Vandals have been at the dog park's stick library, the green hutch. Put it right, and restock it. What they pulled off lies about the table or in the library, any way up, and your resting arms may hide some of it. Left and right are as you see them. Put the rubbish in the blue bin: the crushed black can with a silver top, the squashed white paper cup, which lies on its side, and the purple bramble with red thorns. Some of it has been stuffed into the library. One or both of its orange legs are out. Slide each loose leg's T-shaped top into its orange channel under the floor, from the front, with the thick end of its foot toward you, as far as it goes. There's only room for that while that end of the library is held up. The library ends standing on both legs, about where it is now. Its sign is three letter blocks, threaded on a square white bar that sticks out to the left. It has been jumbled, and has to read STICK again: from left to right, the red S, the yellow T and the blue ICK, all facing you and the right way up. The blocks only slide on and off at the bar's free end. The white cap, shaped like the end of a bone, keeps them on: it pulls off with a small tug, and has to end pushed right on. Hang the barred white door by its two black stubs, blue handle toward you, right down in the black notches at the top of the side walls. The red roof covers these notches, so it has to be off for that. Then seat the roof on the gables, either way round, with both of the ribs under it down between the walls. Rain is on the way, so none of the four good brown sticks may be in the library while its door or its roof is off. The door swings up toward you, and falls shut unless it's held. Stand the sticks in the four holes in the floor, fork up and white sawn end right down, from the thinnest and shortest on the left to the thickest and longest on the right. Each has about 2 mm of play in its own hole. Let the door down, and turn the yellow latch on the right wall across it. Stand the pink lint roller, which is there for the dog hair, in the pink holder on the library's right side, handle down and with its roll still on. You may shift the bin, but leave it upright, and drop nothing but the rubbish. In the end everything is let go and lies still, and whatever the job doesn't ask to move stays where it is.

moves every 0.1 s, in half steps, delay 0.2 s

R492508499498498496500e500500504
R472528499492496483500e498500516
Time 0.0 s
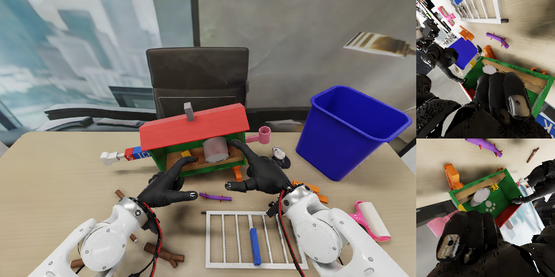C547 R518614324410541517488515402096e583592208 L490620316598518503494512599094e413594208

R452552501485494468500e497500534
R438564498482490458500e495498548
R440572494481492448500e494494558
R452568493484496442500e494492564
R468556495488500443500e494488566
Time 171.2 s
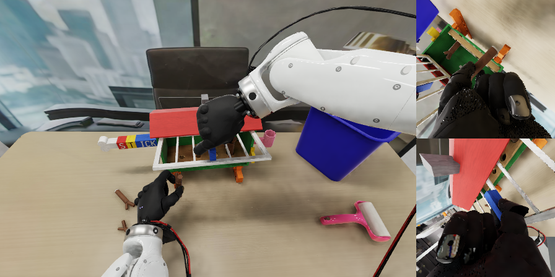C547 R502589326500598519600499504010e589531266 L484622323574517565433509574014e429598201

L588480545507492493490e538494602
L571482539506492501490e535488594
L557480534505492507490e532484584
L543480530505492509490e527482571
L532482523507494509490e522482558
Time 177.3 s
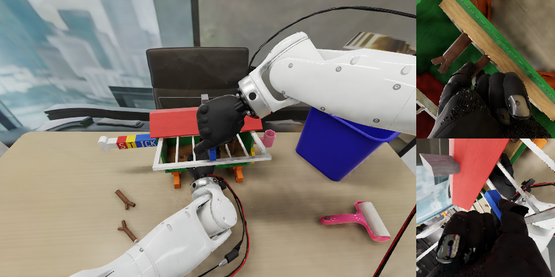C547 R502589326500598519600499504010e589531266 L505624355564510576423503564018e452589245

L500494502
L500496502
L500496502502500500511
L500498502502500500511
L500498500500500500505
hold
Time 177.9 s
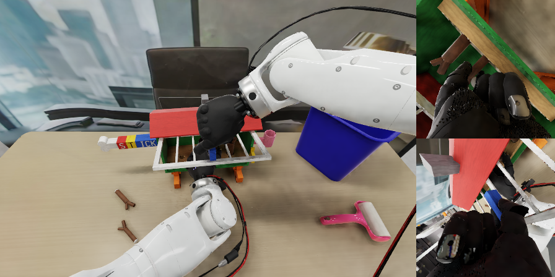C547 R502589326500598519600499504010e589531266 L505624355564509576423504564027e452589245

hold
hold
L486492483
L475482469
L475480469
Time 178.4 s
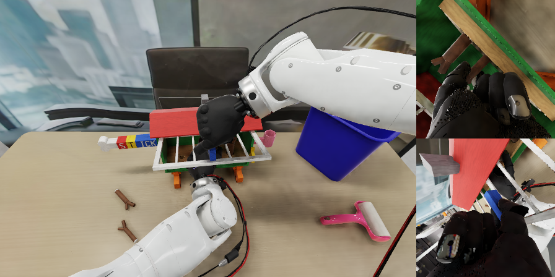C547 R502589326500598519600499504010e589531266 L504622354564510576423504564027e450589244

L488486481
L492488483
L488490483
L487490485
L489492487
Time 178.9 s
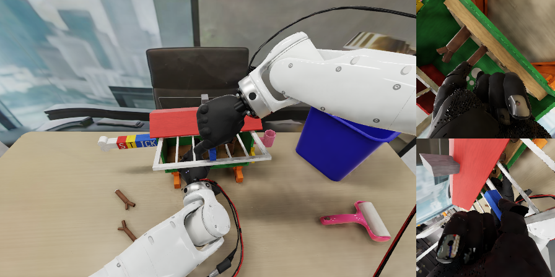C547 R502589326500598519600499504010e589531266 L500619349564510576423504564027e441592240

L491492487
L491492489
L493492489
L491492489
L495496493
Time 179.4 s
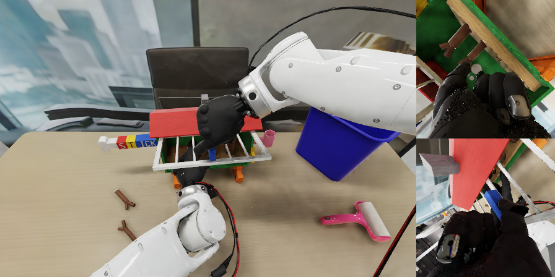C547 R502589326500598519600499504010e589531266 L497617346564509576423504564027e437593237

L496498498
hold
hold
hold
L482502480499508514500
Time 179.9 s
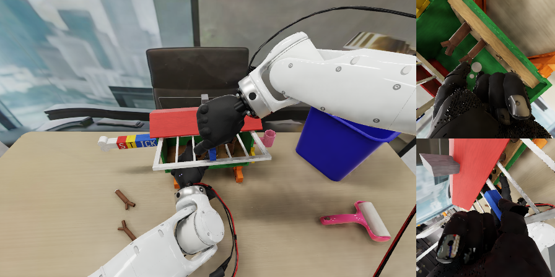C547 R502589326500598519600499504010e589531266 L497617345564509576423504564027e432593236

L466504462499518528500
L458510456499522532500
L462508458499524532500
L464508462499524532510
L461506468499524532510
L463506470499524532505
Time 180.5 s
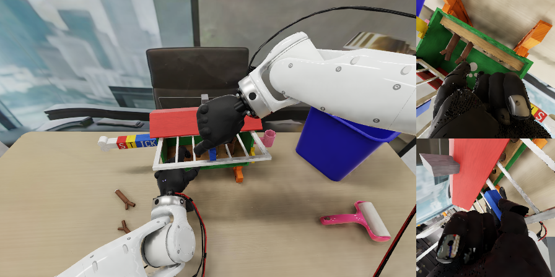C547 R502589326500598519600499504010e589531266 L486619336571529564438485577032e414588234

L460508474499522534500
L462510478499522534500
L462510480499522532500
L461512484499522532500
L461512486499522532500
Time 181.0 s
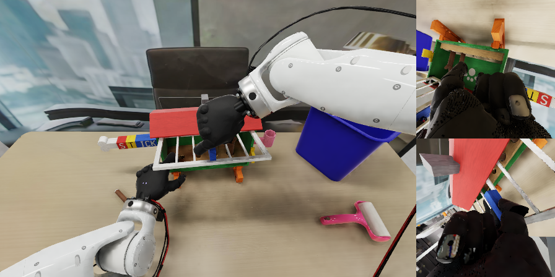C547 R502589326500598519600499504010e589531266 L476622329571552548461471588036e397576234

L459512488499522534500
L459514490497522534500
L461514492497522532500
L461514492499522532500
L458514494499522532500
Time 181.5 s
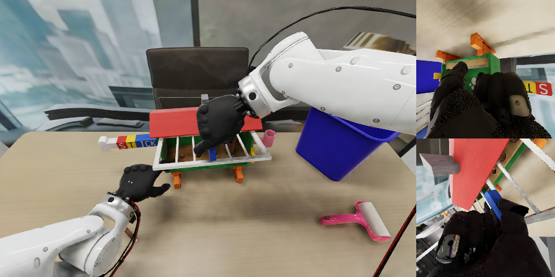C547 R502589326500598519600499504010e589531266 L466626326560573533490466593036e387564234

L458514496499522532500
L456516498499522534500
L456516498499522534500
L456516498499520532500
L458516498499520532500
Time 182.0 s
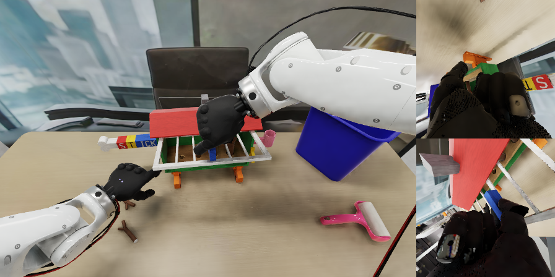C547 R502589326500598519600499504010e589531266 L456630324541589521520469593036e382555234

L458516496497522532500
L456514498499522532500
L456514498499520534500
L458516496499520534500
L462512496499520530500
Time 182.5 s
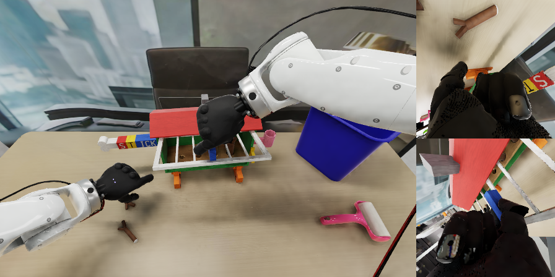C547 R502589326500598519600499504010e589531266 L445635323516598514546480587036e380550235

L466512495498516524500
L472508495498512520500
L484506496501506512500
L488504497501506508500
L486506495499508510500
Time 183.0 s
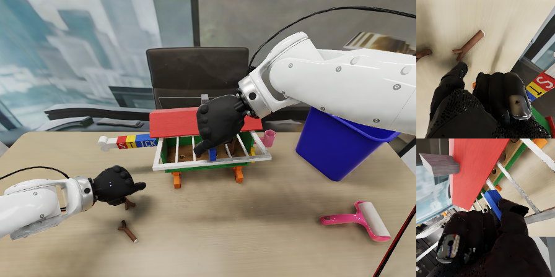C547 R502589326500598519600499504010e589531266 L438637322498599512560492580036e380547235

L484504496499506512500
L484504496499506512500
L488504495499508510500
L486504497499508510500
L490504497499504506500
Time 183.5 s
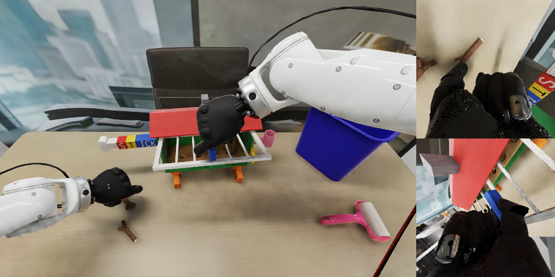C547 R502589326500598519600499504010e589531266 L435639320490599512565498576036e380546235

L496502500
hold
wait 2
L498506500
L498512502
L498516500
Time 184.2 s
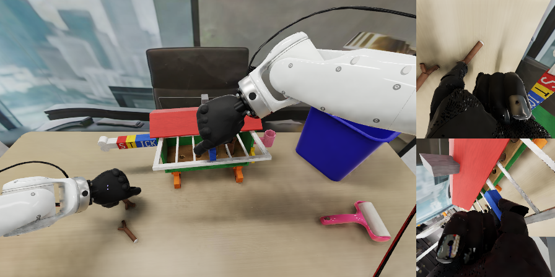C547 R502589326500598519600499504010e589531266 L433639320487598512567500575036e380546235

L498518498
L498518498500498500500
L500516498
L500516498
L500516500
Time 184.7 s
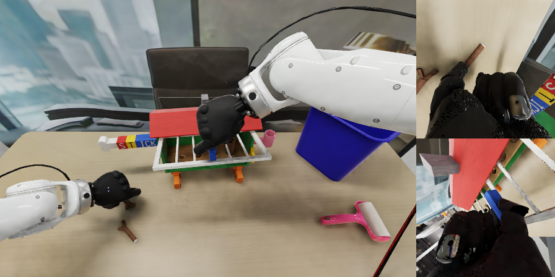C547 R502589326500598519600499504010e589531266 L433643320487598512566500575036e381547236

L500518500
L500514498
L500512498
L500514500
L500514500
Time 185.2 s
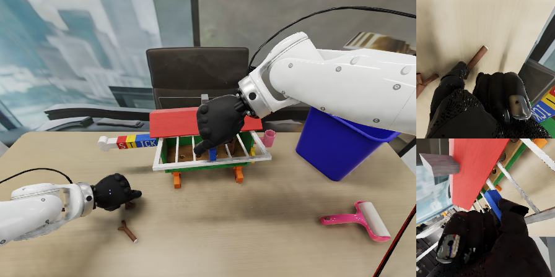C547 R502589326500598519600499504010e589531266 L432646321487598512566500575036e382549237

L500514498
L500514500
L500512498
L500510498
L502508498
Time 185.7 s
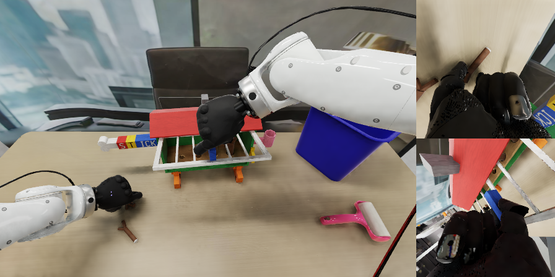C547 R502589326500598519600499504010e589531266 L432649321487598512566500575036e382550238

L502508498
L502506498
L502506498
L502506498
L502508498
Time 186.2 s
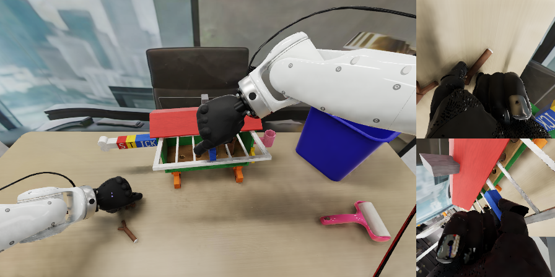C547 R502589326500598519600499504010e589531266 L432650321487598512566500575036e383551239

L500500500
L500500500
hold
hold
L502504498500500500486
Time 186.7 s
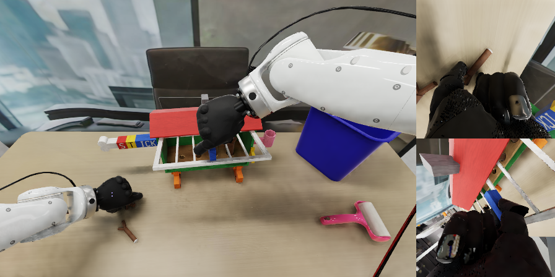C547 R502589326500598519600499504010e589531266 L432650321487598512566499575037e383551239

L502506496500500500486
L502508496500500500488
L502508496500500500494
L502506498500500500482
L500504498500500500485
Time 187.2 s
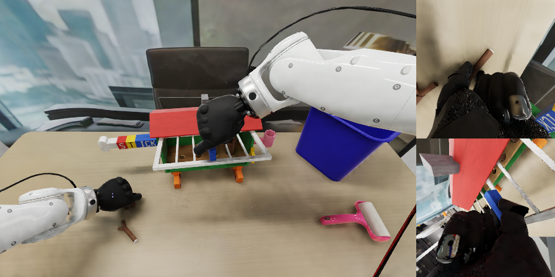C547 R502589326500598519600499504010e589531266 L432651321487598512566499575018e383551239

L500502498500500500493
L500502498500500500493
L500502498498500500493
L500474498
L500446498
L504436502503492490493
L510442501504486480493
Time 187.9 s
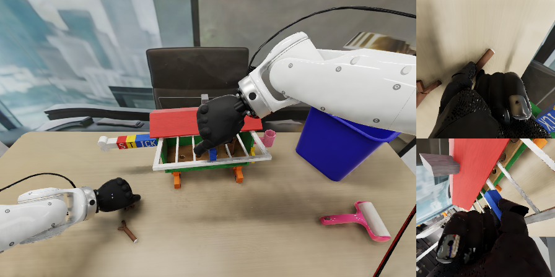C547 R502589326500598519600499504010e589531266 L432648320487599510566501575011e382550237

L509466495503482474493
L509480493503480472493
L507490489503478472493
L509492489503478470493
L509494489501480472493
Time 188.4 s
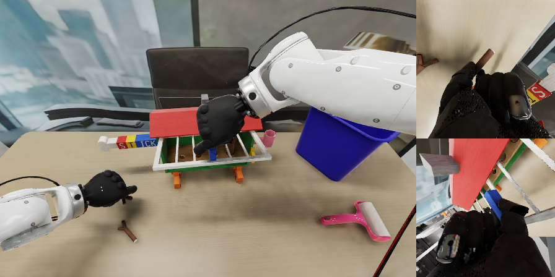C547 R502589326500598519600499504010e589531266 L434639319507599513550485585011e378547232

L507492491501480472493
L507490491503478470493
L507492489501478472493
L509494489501480472493
L509490491503480472493
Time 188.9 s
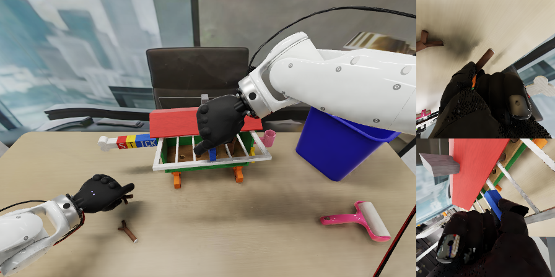C547 R502589326500598519600499504010e589531266 L436637316530594518526474593011e377549228

L507494489501478472493
L509492489501478472493
L511492489503480472493
L513492491503480470493
L511494491501480470493
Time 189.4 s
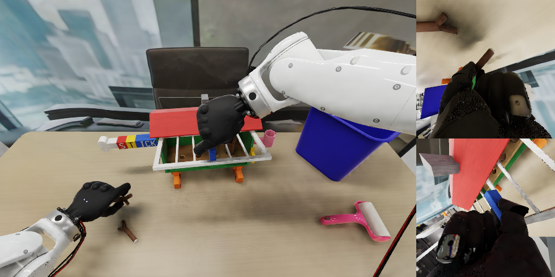C547 R502589326500598519600499504010e589531266 L438634314549583528500468595011e377551225

L511492489501480472493
L509494493502488484493
L506498497
L500498502
L500498504
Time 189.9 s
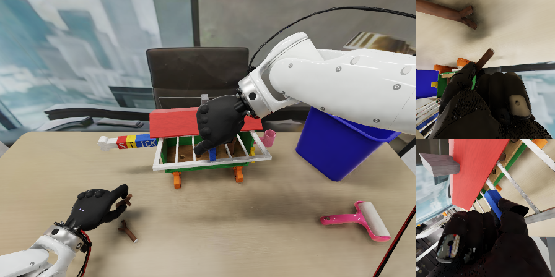C547 R502589326500598519600499504010e589531266 L440634312559573535482469593011e378554224

L500498504
hold
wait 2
L508496505502500498493e504504502
L528490519505496490493e511520511
L557482538508492483493e524538522
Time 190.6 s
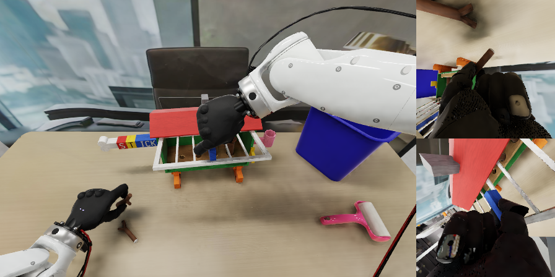C547 R502589326500598519600499504010e589531266 L440633313559572536482468593011e380557225

L581474550511488475493e539556530
L597466558513484467493e553570533
L607464559512480461493e567578535
L609462557508476459493e579580532
L605460553504474456493e590578527
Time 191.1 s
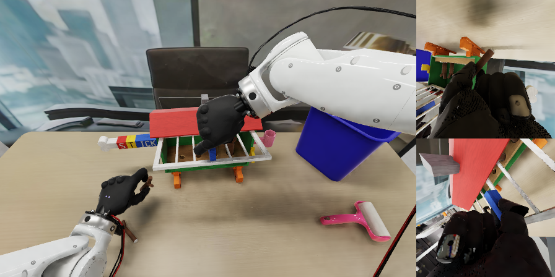C547 R502589326500598519600499504010e589531266 L461626326569551551461467586011e390569231

L598464544500472456493e598574522
L589472533496470459493e601566514
L578480524492470461493e600556508
L567486515489474465493e592544503
L553492509489478473493e579532498
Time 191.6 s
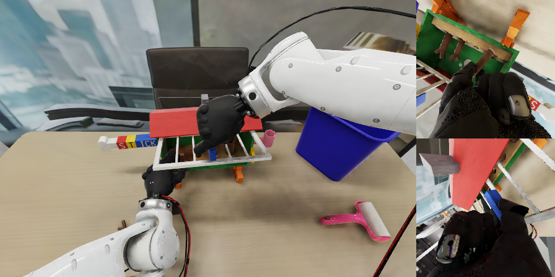C547 R502589326500598519600499504010e589531266 L485617336568525569431489572011e412586236

L540498504490484481493e560522498
L522500500495492489493e534512497
L508502499e512504497
hold
hold
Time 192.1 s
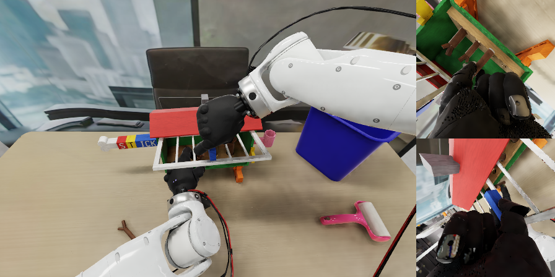C547 R502589326500598519600499504010e589531266 L493616337563520575423504563011e427592236

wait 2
L498500518
L499500534498500500493
L496498546
L496498546
L495498530
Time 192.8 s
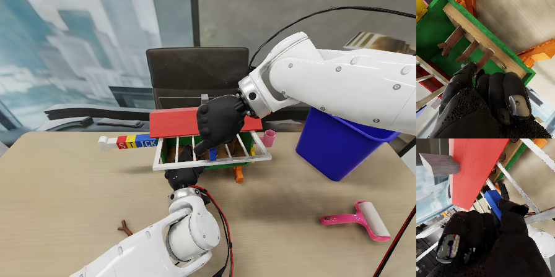C547 R502589326500598519600499504010e589531266 L493617343563521575423505563011e428591239

L498498524
L500500524
L498498524
L496498520
L499500512
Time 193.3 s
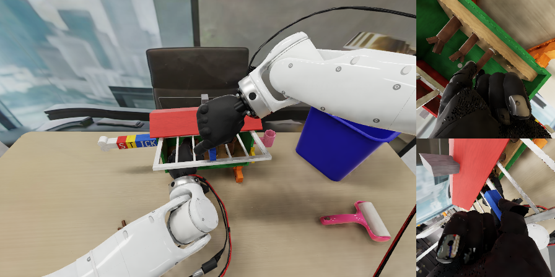C547 R502589326500598519600499504010e589531266 L492617349563521575423505563011e430590242

L499500512
L501500514
L498498516
L498498516
L499498512
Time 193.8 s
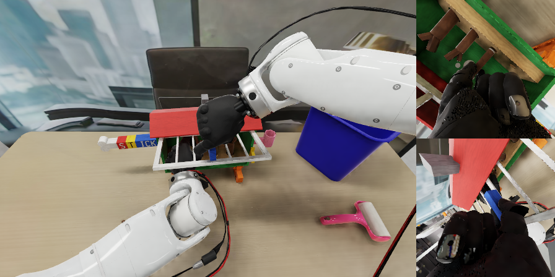C547 R502589326500598519600499504010e589531266 L492617353563521575423505563011e432589244

L499498506
hold
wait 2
L500504502
L498508502
L498510502
